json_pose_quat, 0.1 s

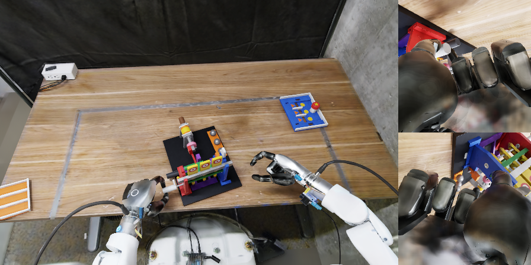R 369 -177 121, 6 90 -42, -98 14 16, 36, tips -20 -142 240, -19 -188 241, 3 -143 142, 23 -147 143, 40 -148 124. L 347 116 75, 32 -40 -86, 93 31 21, 14, tips -40 155 229, -41 178 229, -19 151 138, 1 153 133, 18 163 120. Camera 34 36 875, 55 -5 -83, -10 -100 0
{"right": {"position": [0.369, -0.177, 0.121], "rotation": [0.360, -0.520, 0.664, 0.400], "gripper": 0.036, "thumb": [-0.020, -0.142, 0.240], "index": [-0.019, -0.188, 0.241], "middle": [0.003, -0.143, 0.142], "ring": [0.023, -0.147, 0.143], "little": [0.040, -0.148, 0.124]}, "left": {"position": [0.347, 0.116, 0.075], "rotation": [0.260, 0.585, 0.765, -0.065], "gripper": 0.014, "thumb": [-0.040, 0.155, 0.229], "index": [-0.041, 0.178, 0.229], "middle": [-0.019, 0.151, 0.138], "ring": [0.001, 0.153, 0.133], "little": [0.018, 0.163, 0.120]}}

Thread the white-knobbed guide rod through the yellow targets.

{"right": {"gripper": 0.038, "thumb": [-0.020, -0.143, 0.240], "index": [-0.018, -0.187, 0.241]}, "left": {"position": [0.348, 0.115, 0.075], "rotation": [0.265, 0.584, 0.764, -0.065], "gripper": 0.000}}
